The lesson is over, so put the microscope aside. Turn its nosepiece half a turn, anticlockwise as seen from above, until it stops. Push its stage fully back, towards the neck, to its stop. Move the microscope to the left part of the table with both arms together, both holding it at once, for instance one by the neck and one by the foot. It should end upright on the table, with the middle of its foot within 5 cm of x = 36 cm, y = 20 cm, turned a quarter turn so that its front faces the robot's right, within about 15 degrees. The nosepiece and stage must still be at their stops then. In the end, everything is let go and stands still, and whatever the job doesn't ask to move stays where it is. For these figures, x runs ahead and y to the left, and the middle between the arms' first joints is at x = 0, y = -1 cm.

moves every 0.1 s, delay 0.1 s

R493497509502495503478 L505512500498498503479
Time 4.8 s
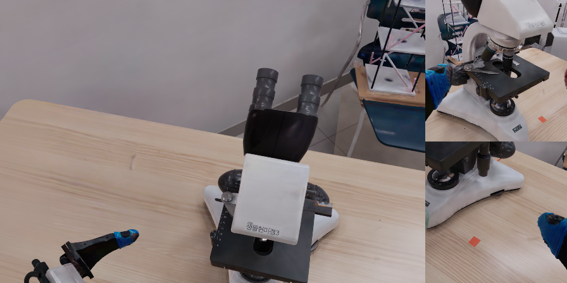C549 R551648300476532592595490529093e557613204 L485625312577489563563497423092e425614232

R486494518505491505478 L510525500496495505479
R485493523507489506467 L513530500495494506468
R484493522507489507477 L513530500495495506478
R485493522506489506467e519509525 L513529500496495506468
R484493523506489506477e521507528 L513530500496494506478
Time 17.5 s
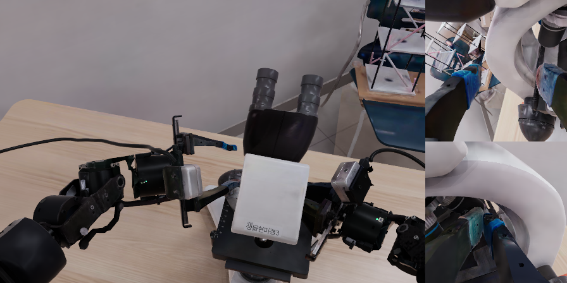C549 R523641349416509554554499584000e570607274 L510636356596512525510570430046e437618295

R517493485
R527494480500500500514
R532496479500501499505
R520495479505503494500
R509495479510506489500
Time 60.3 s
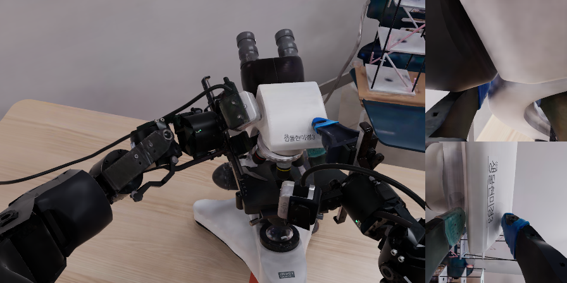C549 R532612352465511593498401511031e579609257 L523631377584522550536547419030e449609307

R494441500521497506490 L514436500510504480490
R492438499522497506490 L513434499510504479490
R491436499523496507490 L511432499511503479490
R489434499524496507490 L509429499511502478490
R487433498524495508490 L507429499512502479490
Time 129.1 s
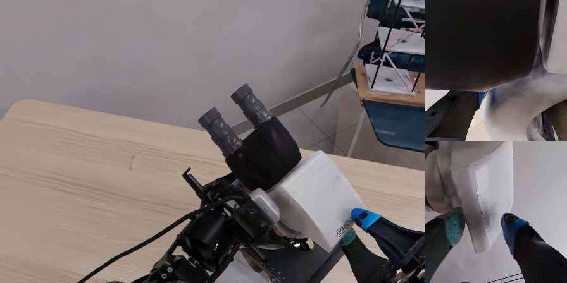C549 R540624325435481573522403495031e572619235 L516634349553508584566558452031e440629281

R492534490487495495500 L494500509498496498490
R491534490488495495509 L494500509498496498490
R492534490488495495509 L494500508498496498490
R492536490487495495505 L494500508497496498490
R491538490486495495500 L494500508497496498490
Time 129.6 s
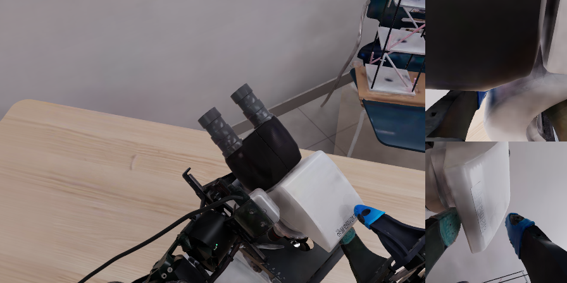C549 R540623326435480574523403494039e572620235 L516634349553508584566558452031e440629281

R491538490486495495500 L494500508497496498490
R491538490486495495500 L495499508497496498490
R490538490486495495510 L495499508497496498490
R490538491486495495510 L494500508497496498490
R490530493490496496506 L494500509498496498490
R489529494490496496500 L495499508498496498490
R488529495491496497500 L495500508497496498490
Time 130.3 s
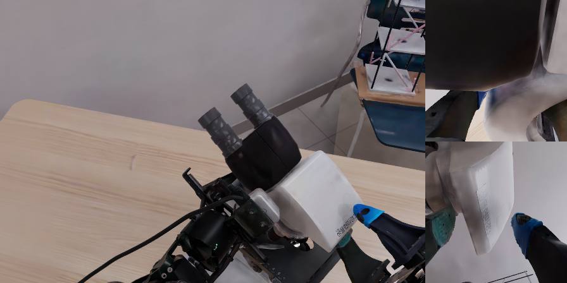C549 R539624326435481573524403496049e572620235 L516634349553508584566558452031e440629281

R488527496491496497500 L494500509497496498490
R487528496491496497500 L494500509498496498490
R487527496491496496500 L494500509498496498490
R488528496491496496500 L494500508497496498490
R489527496491496496500 L494499508497496498490
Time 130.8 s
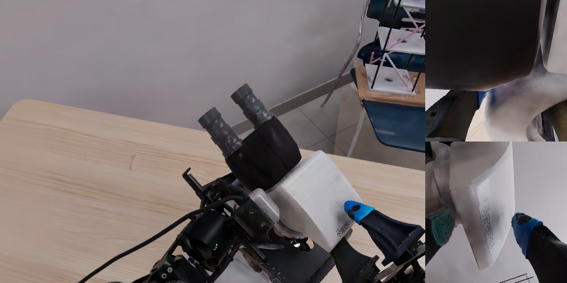C549 R536623327435478572526404494049e570622237 L516634349553508584566558452031e440629281

R489529495491496496500 L494500508497496498490
R488528496491496496500 L495499508497496498490
R488528496490496496480 L495499508497496498490
R489528495489497496480 L495500508498496498490
R490526495490497497490 L495500508498496498490
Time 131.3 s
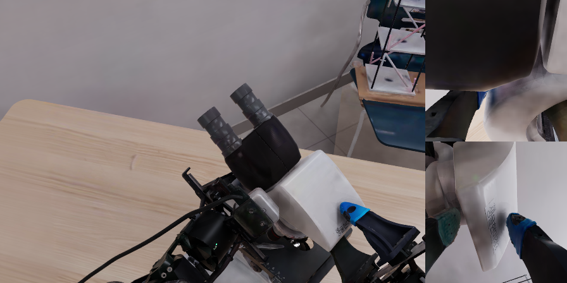C549 R537624327435477572526404493034e570622237 L516634350553508584566558452031e440629281

R489528495490496496495 L495500508498496498490
R489528494490496496500 L495500508498496499490
R489528494490496496500 L495500508498496499490
R489528494489496496467 L495500508498496498490
R489528494489496496490 L495500508498496499490
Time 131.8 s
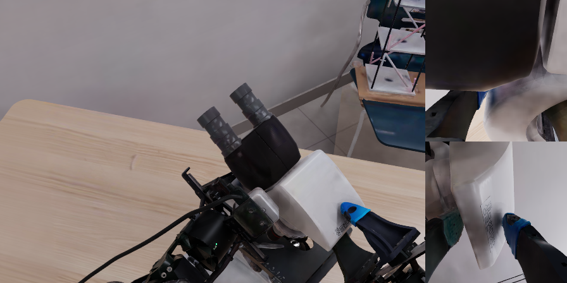C549 R537623327435477572526404493033e570622237 L516633350553508584566558453031e440629281

R489528494489496496490 L495500508498496499490
R489528494489496496490 L495500508498496499490
R489528494489496496490 L495500508498496499490
R489528494489496496490 L495500508498496499490
R489528494489496496490 L495500508498496499490
R489528494489496496490 L495500508498496499490
R489528494489496496490 L495500508498496499490
R489528494489496496490 L495500508498496499490
R489528494489496496490 L495500508498496498490
R490526495491497496490 L495500508498496499490
R490524495492497495490 L495500508498496499490
R492518496496499494490 L495500508498496499490
R494515497498500493490 L495500508498496499490
R493515497497499494490 L495500508498496499490
R494512497498499494490 L495500508498496499490
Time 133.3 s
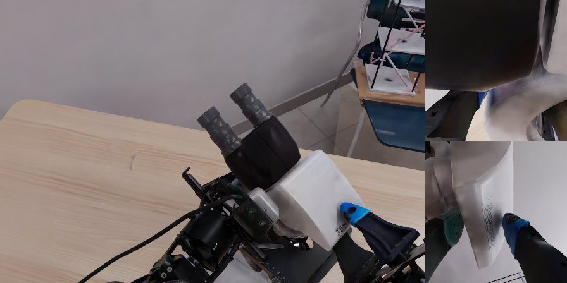C549 R537623327436477573524403490032e570622237 L516634350553508584566558453031e440629281

R495509498499500494490 L495500508498496499490
R495507498500500494490 L495500508498496499490
R496506498500500494490 L495500508498496498490
R496504499501500495490 L495500508498496498490
R497502499502501495490 L495500508498496499490
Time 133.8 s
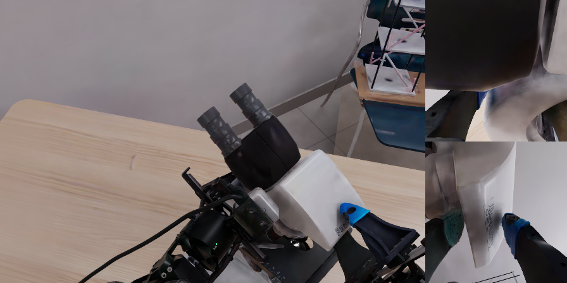C549 R537623328436478574519403487032e569622236 L516633350553508584566558453031e440629281

R497502499501500496490 L495500508497496499490
R497502499500500497490 L495500508497496499490
R497502499 L495500507498496499490
R497502499 L495500507498496498490
R497502499 L495500508498497498490
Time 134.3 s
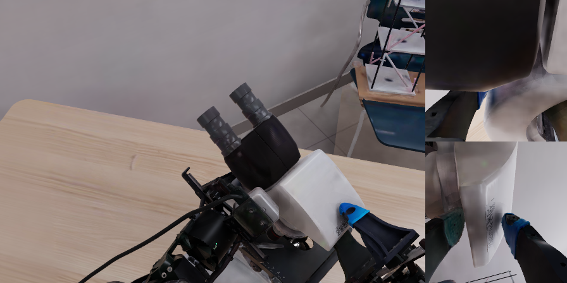C549 R537623328437478574517403486032e569622236 L516633350553508584566558453031e440629281

R497502499 L495500507498497498490
R498502499 L495500507498497499490
R498502499 L496500507497497499490
R498502499 L496500507497497499490
R498502499 L496500507498497498490
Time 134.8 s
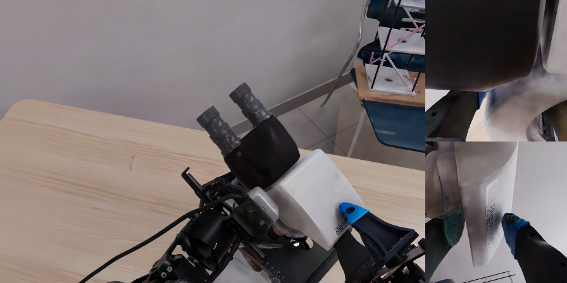C549 R537623328437478575516402485032e569622236 L516633350553508585567558453031e440629281

R498502499 L496500507498497498490
R498502499 L496500507498497498490
R498502499 L496500507498497499490
R498502499 L496500507498497499490
R498502499 L496500507497497499490
R499502499 L496500507498497499490
R501500500 L497498506498497498490
R504498500500502500490 L498496506498497498490
R506497501 L499495505498498498490
R507495501501503501490 L499493505499498497490
R508493501501504501490 L499492505499498497490
R511491502501505502490 L500491504499498497490
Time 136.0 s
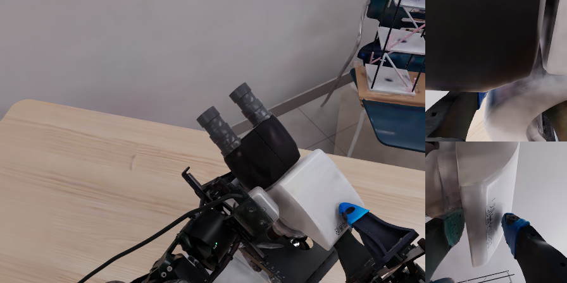C549 R537623328438480575514402485032e570622235 L516634350553509584566558453031e440629281

R510491502502504502490 L499491505499498496490
R510491502502503503490 L499491505499498496490
R510491502502503503490 L499491505499498496490
R510491502503504503490 L499491505499498496490
R510491503503504503490 L499491505499498495490
R509491503503503503490 L499491505499498495490
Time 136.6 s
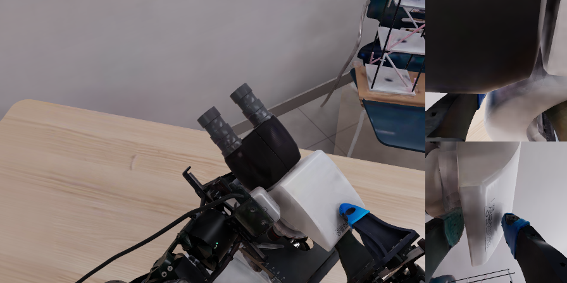C549 R537624327438481576513402486032e570622235 L516634350553510584565559452031e440629281

R509491503503503503490 L499491505499498495490
R510491503503503503490 L499491505499498495490
R510491503502503503490 L499491505499498495490
R510491503502504503490 L499491506499498495490
R509491503503504503490 L499491506499498495490
R509491503503503503490 L498491506499498495490
R509491503503503503490 L498491506499498495490
R509491503503503503490 L499491505499498495490
R510491503503503503490 L499491505499498495490
R510491503503503503490 L499491505499498495490
R510491503502504503490 L499491505499498495490
R510491503502504503490 L499491505499498495490
R509491503503504503490 L499491505499498495490
R509491503503503503490 L499491505499498495490
R509491503503503503490 L499491505499498495490
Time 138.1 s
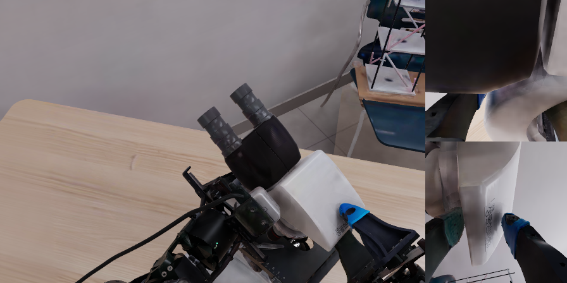C549 R537624327438481576513402486032e570622235 L516634350553510584565559452031e440629281

R509491503503503503490 L499491505499498495490
R510491503503503503490 L499491505499498495490
R510491503503503503490 L499491505499498495490
R510491503502504503490 L499491505499498495490
R510491503503504503490 L499491506499498495490
R509491503503504503490 L499491505499498495490
R509491503503503503490 L499491506499498495490
R510491503503503503490 L499491505499498495490
R510491503503503503490 L499491505499498495490
R510491503503504503490 L499491506499498495490
R510491503503504503490 L499491506499498495490
R510491503502504503490 L498491506499498496490
R510491503502504503490 L498491506499498496490
R509491503503504503490 L499491505499498495490
R509491503503503503490 L500491505500498495490
R510491503503503503490 L499491505500498495490
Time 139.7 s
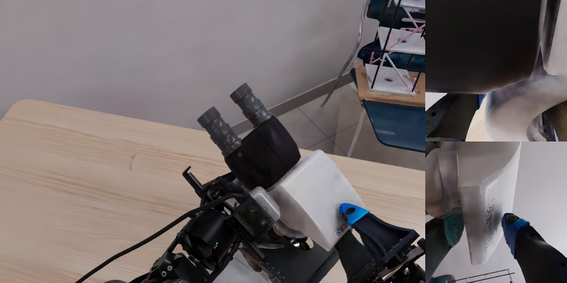C549 R537624327438481576513402486032e570622235 L516634350553510584565558452031e440629281

R510491503503503503490 L498492506499498496490
R510491503503504503490 L498491506499498496490
R509491503503504503490 L499491505499498495490
R510491503503504503490 L500491505500498495490
R510491503503504503490 L499491505499498495490
R510491503503504503490 L498492506499498496490
R510491503503504503490 L498492506499498496490
R510491503503504503490 L499491505499498495490
R509492502502503503490 L499491505499498495490
R509492503502503503490 L499491505499498495490
R508492503502503503490 L499491505499498495490
R508492503502503503490 L499491506499497495490
R508492503502503503490 L499491505499497495490
R508492503502503503490 L498491506500498495490
R508492503502503503490 L498491506500498495490
R508492503502503503490 L498491506499497496490
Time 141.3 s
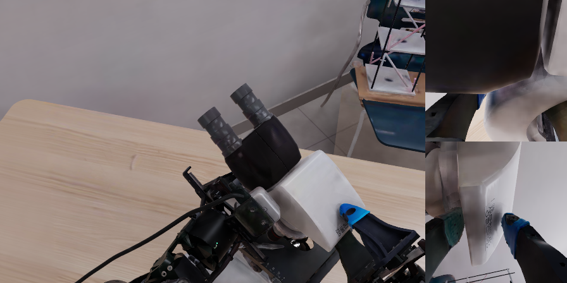C549 R537624327438481576513402486032e570622235 L516634349553510584565558452031e440629281

R508492503502503503490 L498491505500498497490e501500502
R508492503502503503490 L497490502500500499490e498499501
R508492503502503503490 L497489501e497498500
R507492503502503503490 L496489502e497499500
R507492503502503503490 L496489502501499497490
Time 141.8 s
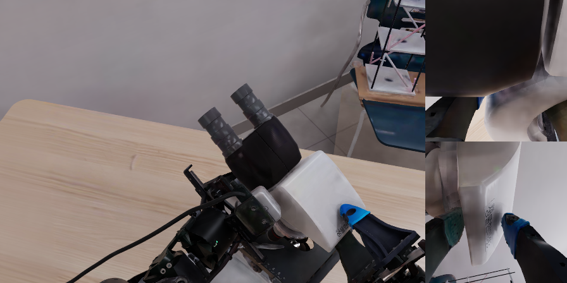C549 R537624327438481576513402486032e570622235 L516634349554513583563559450032e440628281

R507492503502503503490 L496489502501499497490
R508492503502503502490 L496489502502498496490
R508492503502503502490 L496489502502498496490
R507492504502503502490 L496489502502498496490
R507492504502503502490 L496489502502498496490
R507491503502503502490 L496489502502498496490
R507492503502503502490 L496489502502498496490
R508492504502503502490 L496489502502498496490
R507492504502503502490 L496489502502498496490
R507492504502502502490 L496489502502498496490
R508492504502502502490 L496489502502498496490
R508492504502503502490 L496489502502498496490
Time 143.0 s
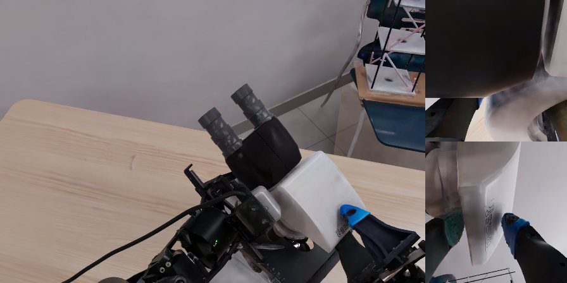C549 R537624327438481576513402486032e570622234 L516634349554513583562560449032e440628282

R507492504502503502490 L496489502502498496490
R507492504502503502490 L496489502502498496490
R508492504502503502490 L496489502502498496490
R507492504502503502490 L496489502502498496490
R507492504502503502490 L496489502502498496490
R508492504502503502490 L496489502502498496490
R508491504502503502490 L496489502502498496490
R507492503502503502490 L496489502502498496490
R507492504502503502490 L496489502502498496490
R508492504502503502490 L496489502502498496490
R507492504502503502490 L496489502502498496490
R507492504502503502490 L496489502502498496490
R508491504502503502490 L496489502502498496490
R508492504502503502490 L496489502502498496490
R507492503502503502490 L496489502502498496490
R507492503502503502490 L496489502502498496490
R508492504502503502490 L496489502502498496490
R508491504503503502490 L496489502502498496490
R507492503502503502490 L496489502502498496490
R507492504502503502490 L496489502502498496490
R508492504502503502490 L496489502502498496490
R507492504502503502490 L496489502502498496490
R507491504503503502490 L497485503503498495490
R507492504502503502490 L497482504505498495490
R508492504502503502490 L497479505506498495490
R507492503502503502490 L498476506506498494490
R507491504502503502490 L498473506508498493490
R507492504502503502490 L499469507509498493490
R508492504502503502490 L499466508510498493490
R507492503502503502490 L499463509511498492490
R507492504502503502490 L499463508511498492490
R507492504502503502490 L499464508511498492490
R508492504502503502490 L499464508511498492490
R508492503502503502490 L499464508511498492490
R507492504502503502490 L499464508511498492490
R507491504503503502490 L499464508511498492490
R507492503502503502490 L499464508511498492490
R507492503502503502490 L499464508511498492490
R508492504502503502490 L499464508511498492490
R507492504502503502490 L499464508511498492490
R507492504502503502490 L499464508511498492490
R507492503502503502490 L499464508511498492490
R508492503503503502490 L499464508511498492490
R507492504502503502490 L500500500500500500490
R507492504502503502490
R508492503503503502490 L500497501
R507492503502503502490 L500497501
R507491504502503502490 L500497501
R508492504502503502490 L500497501
R507492504503503502490 L500497501
R507491504503503502490 L500497501
R508492503502503502490 L500497501
R508492503502503502490 L500500501501500499514
R507492504503503502490 L500504501
R507492504502503502490 L501507500
R508492503502503502490 L504513496499502501494
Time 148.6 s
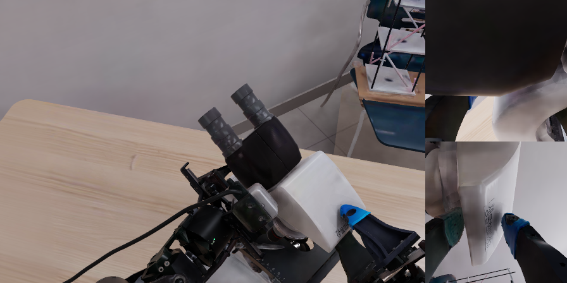C549 R537624327438481576513402486032e570622234 L515633351553509584565560453044e439628282

R508492503502503502490 L504512493498501502493
R507492504502503502490 L503509491498500502500
R507491504503503502490 L503507490498499501500
R507492503503503502490 L503506490
R508492504502503502490 L503506490498500501500
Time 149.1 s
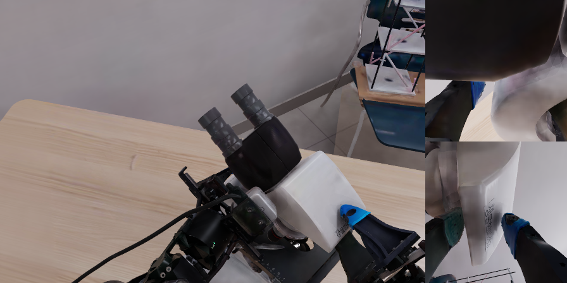C549 R537624327438481576513402486032e570622234 L514634350550510586566560455038e440629281

R508492504502503502490 L504506489
R507491504503503502490 L503505489498500501500
R507492504502503502490 L503505490498499501500
R508492504502503502490 L503505490
R507492504502503502490 L502505490498499500500
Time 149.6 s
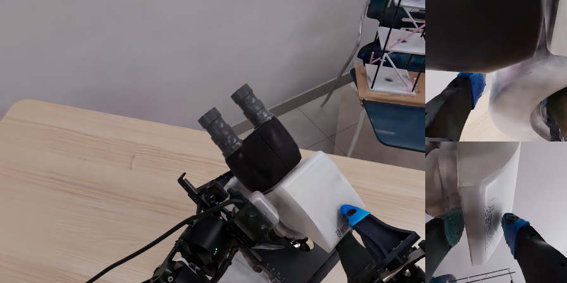C549 R537624327438481576513402486032e570622234 L513634348547510588567560457038e440629280

R507492504502503502490 L503505491
R507491504503503502490 L504505493
R508492504502503502490 L504505494
R507492503502503502490 L504505494
R507492504502503502490 L504505494
R507492504502503502490 L504505494
R507492504502503502490 L504505495
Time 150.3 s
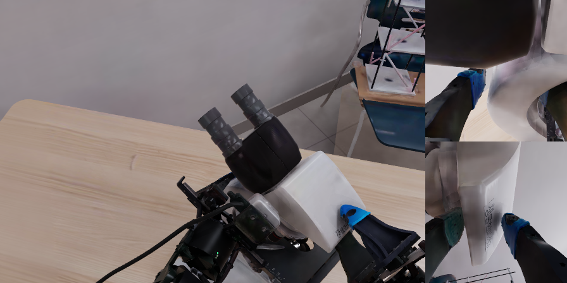C549 R537624327438481576513402486032e570622234 L513634348545510589568559458038e440630279

R507492504502503502490 L503505495
R507491504502503502490 L503505495
R507491504502503502490 L503505495
R507492504503503502490 L503505495
R507492504502503502490 L503505495
R508492504502503502490 L503505495
R507492504502503502490 L503505495
R507491504502503502490 L503505495
R507492504502503502490 L503505495
R507492504502503502490 L503504495
R507492504502503502490 L503505495
R507492504502503502490 L503505495
R507491504502503502490 L503504495
R507491504502503502490 L503504495
R507492504502503502490 L503505495
R507492504502503502490 L503505495
R507492504502503502490 L503505495
R507491504502503502490 L504504495
R507491504502503502490 L503505495
R507492504502503502490 L503505495
R507492504502503502490 L503505495
R507492504502503502490 L503504495
R507491504502503502490 L503504495
R507491504502503502490 L503505495
R507492504502503502490 L503505495
R507492504502503502490 L503505495
R507491504502503502490 L503505495
R507492504502503502490 L503505495
R507491504502503502490 L503505495
R507492504502503502490 L505507493
R507492504502503502490 L506509492
R507491504502503502490 L507510492
R507491504502503502490 L506509492498503502500
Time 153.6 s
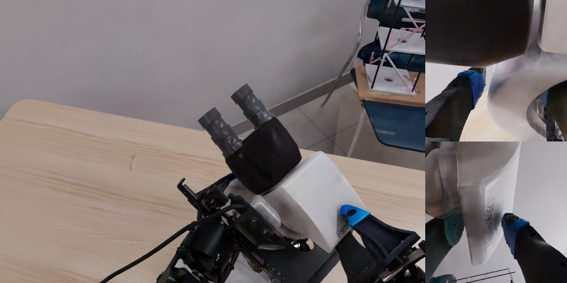C549 R537624327438481576513402486032e570622234 L513635347545510589569560459038e441630279

R507492504502503502490 L505505495499503501500
R507492504502503502490 L505506495499503501500
R507491504502503502490 L505506495498502501500
R507492504502503502490 L505506495498502501500
R507492504502503502490 L505506495498502501500
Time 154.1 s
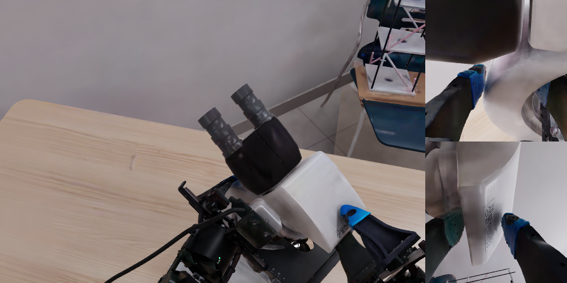C549 R537624327438481576513402486032e570622234 L513635347545509589569560459038e441630278

R507491504502503502490 L505506495498502501500
R507492504502503502490 L504506495498502501500
R507491504502503502490 L504506495498503501500
R507492504502503502490 L505506495498503501500
R507492504502503502490 L505506495498502502500
R507492504502503502490 L505506495498502502500
R507491504502503502490 L505506495498502501500
R507491504502503502490 L505506496498503501500
R507491504502503502490 L505505495498503501500
R507492504502503502490 L505504495498502501500
R507492504502503502490 L505502495498502501500
R507491504502503502490 L504500496498503501494
R507492504502503502490 L505499496499503501494
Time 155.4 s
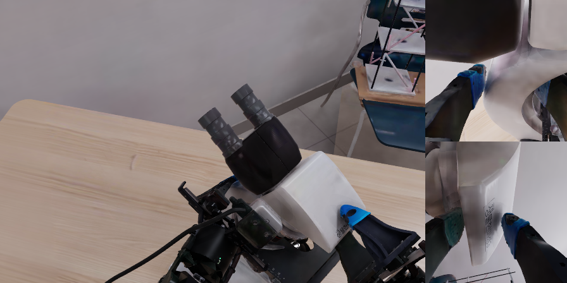C549 R537624327438481576513402486032e570622234 L513635347544510589569560459036e441630278

R507492504502503502490 L505501496499503501478
R507492504502503502490 L505501496499502501478
R507491504502503502490 L505501496499502501479e502502496
R507491504502503502490 L505501496499503500490
R507492504502503502490 L505502496
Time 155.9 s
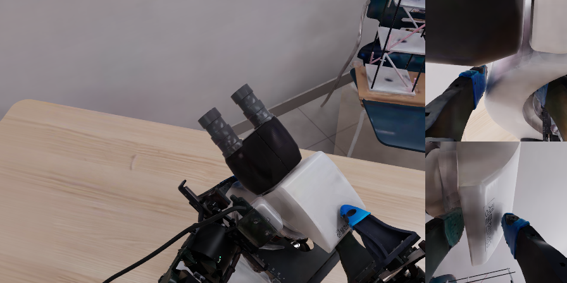C549 R537624327438481576513402486032e570622234 L513635347544511589568560459036e441630278

R507492504502503502490 L505501496
R507491504502503502490 L505501496
R507492504502503502490 L505501496
R507491504503503502490 L505501496
R507492504502503502490 L505501496
R507492504502503502490 L505499496
R507491504502503502490 L504496497
R507491504502503502490 L504494497
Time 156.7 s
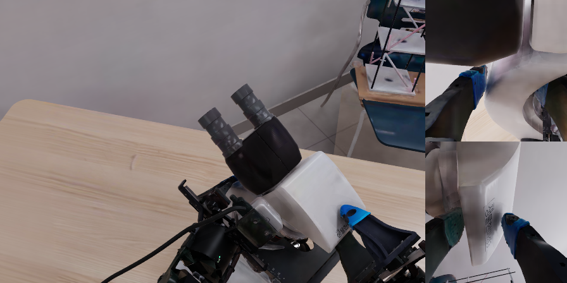C549 R537624327438481576513402486032e570622234 L513635347545511589568560458036e441630278

R507492504502503502490 L504492497
R507492504502503502490 L504492497
R507491504502503502490 L503492497
R507491504502503502490 L504492497
R507491504502503502490 L504492497
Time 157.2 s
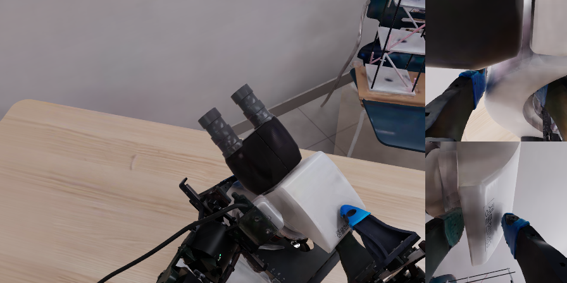C549 R537624327438481576513402486032e570622234 L513635347545514588567561457036e441630278

R507492504502503502490 L504492497
R507491504502503502490 L503492497
R507491504502503502490 L503492497
R507492504502503502490 L504492497
R507491504502503502490 L504492497
R507491504502503502490 L504492497
R507491504502503502490 L504492497
R507491504502503502490 L503492497
R507491504502503502490 L503492497
R507491504502503502490 L506484498504502496490
R507491504502503502490 L509476500508503495490
R507491504502503502490 L510470500509503494490
R507491504502503502490 L510462500512503492490
R507491504502503502490 L511457500513504491490
R507492504503502502490 L511452500515504490490
R507492504503502502490 L512446500517504490490
R506492504503503502490 L512441500518504488490
R506492503503503502490 L511441500518504488490e508501503
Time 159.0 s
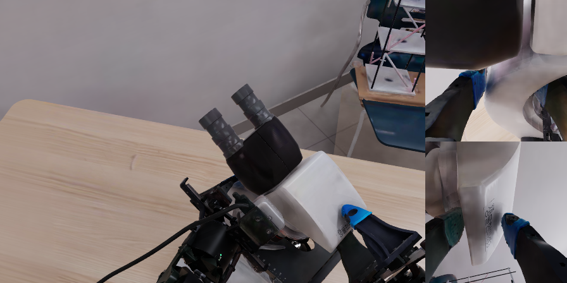C549 R538624327438481576514402487032e570622234 L514635347545514588566561457036e441630278

R506492503503502501490 L511442500518503488490e507501503
R505491503503502501490 L509456500513503491490
R505491503503502501490 L508471499509502494490
R504490503503502501490 L506483498505502496490
R504489503503502501490 L505496496500502499490
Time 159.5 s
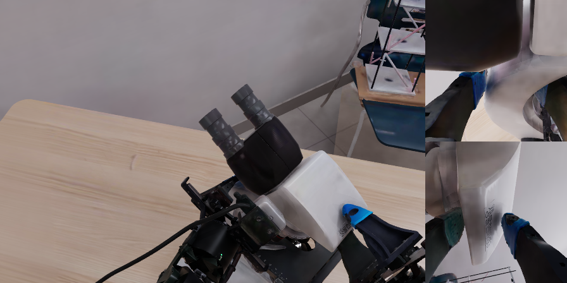C549 R538624327439481576514402487032e570622234 L514635346545514588566561456036e441631278

R504487504502502501490 L504495497
R503485504502502501490 L504493499501502498490
R502484506502502501490 L502492500501502497490
R501482507503502501490 L501492501500502496490
R499481509503502500490 L499491503499501496490
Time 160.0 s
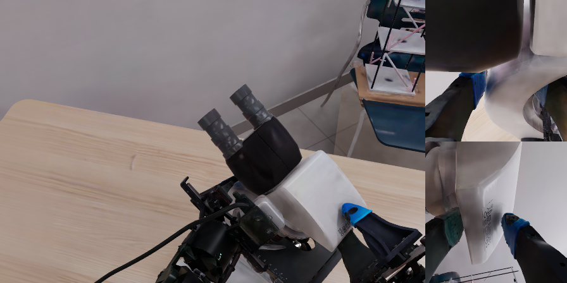C549 R538623328438484577512401490032e571621234 L514635347546514587566560455036e441631278

R498480511503502500490 L498491504499501496490
R497479512503502499490 L498491505499501495490
R497479512502502499490 L497491505499501495490
R496479513502503499490 L497491506499501495490
R496479514502503499490 L497491507498501495490
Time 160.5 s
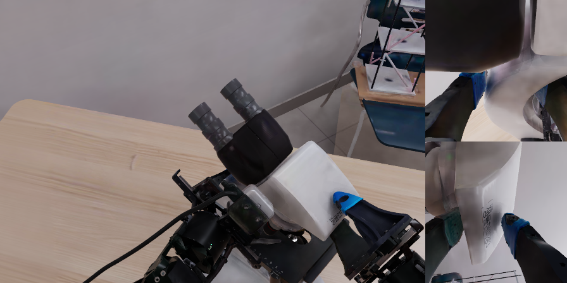C549 R534621331437490577508401494032e572620237 L511634349547516587568555453036e439630278

R496478515502503499490 L496491507498501495490
R496478515502503499490 L496491507498501495490
R496479516502503498490 L496491508498501495490
R495479517502503498490 L495492508498501495490
R495479517503503498490 L495491509498501495490
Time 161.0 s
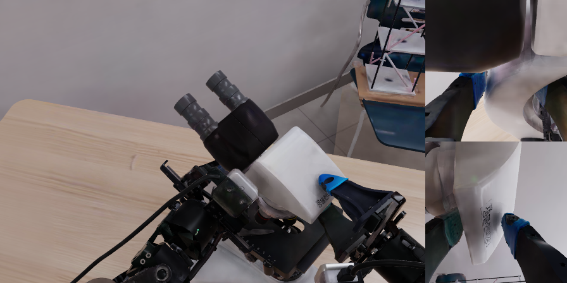C549 R530618335436498577503400500032e572620241 L507633352548518586572549450036e437629279

R495479517503503498490 L495492509498501495490
R495479518503504497490 L495492509498501495490
R495480518503504497490 L495492509498501495490
R496480518503504497490 L496493509498501496490
R497480518503504496490 L496493509498501496490
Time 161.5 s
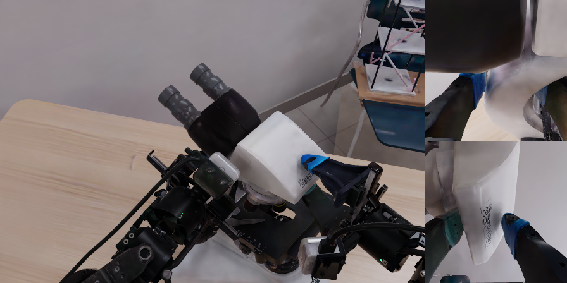C549 R525615340436506577499400507031e571620248 L503632356548521585575541447036e435627279

R496481518503504496490 L496493509499501496490
R496481518504503495490 L496493509499501496490
R497482518504503495490 L496494509499502496490
R498482518505503496490 L496494509499502496490
R498483517505504496490 L497494508499501497490
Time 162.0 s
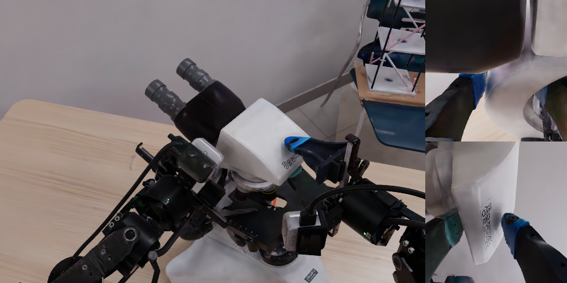C549 R520613344436513576495401513031e570620255 L500632360550522584577534445036e434626280

R499483517505504495490 L497494508499501497490
R502484514506504496490 L500494506
R503484513507504496490 L500494505501501498490
R503484513506504496490 L500494505500501497490
R503485513506504496490 L500495505
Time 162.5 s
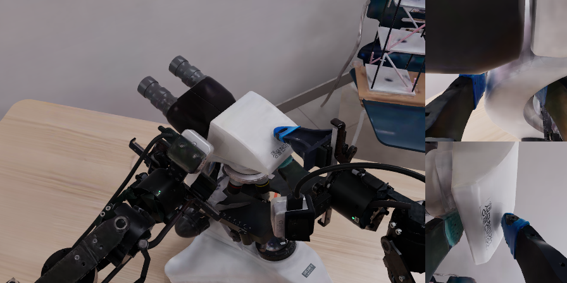C549 R518612347437518576492402516031e569619259 L498632362550523583578530445036e434626280

R503485513507504496490 L500495504
R503485514507503496490 L500495505500501498490
R503485513507503496490 L500495505
R504485512507504496490e503493509 L501495504500501498490
R506486511507504496490e504492507 L502495503
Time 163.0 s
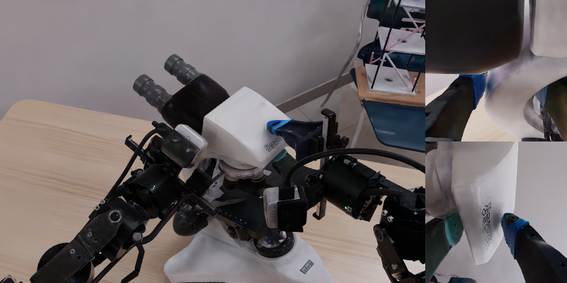C549 R516611349437520575490402518031e568619262 L496633363551524583578528444036e433626281

R507486510508504497490 L503495502
R508486509508504497490 L503494502
R508486509508504497490 L503494501
R508486509508504497490 L503494501
R508486509508504497490 L503495501
R508486509508504497490 L503495501
R508486509508504497490 L503494501
R508486509508504497490 L503494501
R508486509508504497490 L504495501
R508486509508504497490 L504495501
R508486509508504497490 L503494501
R508486509509504497490 L503494501
R508486509508504497490 L503494501
R508486509508504497490 L504495501
R507482509510503497490 L505489502503502497490
R505477508511502498490 L506483502505502496490
R504473508512502499490 L507478503506502495490
R502470507514501500490 L509472503508502494490
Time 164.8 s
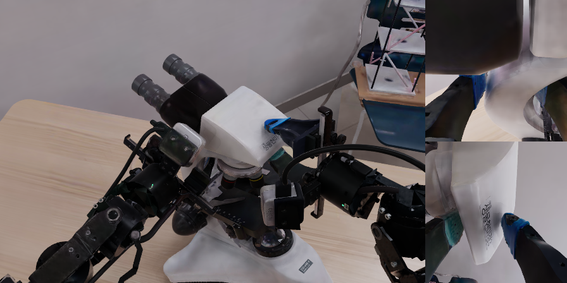C549 R515611349437521575490402519031e569617263 L496633363551524583578527444036e433625281

R501466506515501500490 L510467503510503493490
R499462506516500501490 L511462504511503492490
R499459506517500501490 L511460504511503492490
R499456506518500502490e502493507 L511459504512503491490
R498453506519500502490e502493508 L510457504512503491490
R497450505520499502490 L509455505513503491490
R494448505521499503490 L507453505514502490490
R492445506522498503490 L506451505514502490490
R491445506522498503490 L503451505514502490490
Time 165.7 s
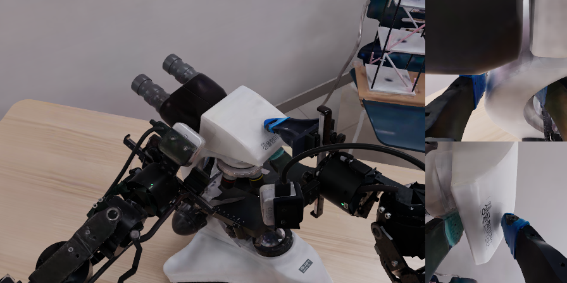C549 R515611349437521575490402519031e570617263 L496633363551524583578527444036e433625280

R490445506522498504490 L502451505515501491490
R490445506522498504490 L501451505515501491490
R488445505522497504490 L501451505515502491490
R487445504521497504490 L500451505515501491490
R500500500500500500490 L500500500500500500490
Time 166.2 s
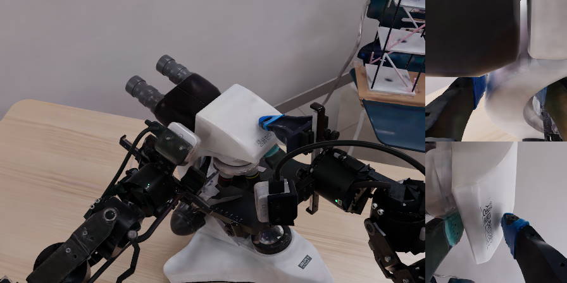C549 R514611350437521575489402518031e569616264 L494633364550523584580526445036e433626280

R500500500 L500500500500500500490
R504496499 L506495500
R502495500503499498490 L504496501
R501495501504499498490 L503496502
R500495502504499498490 L502496503
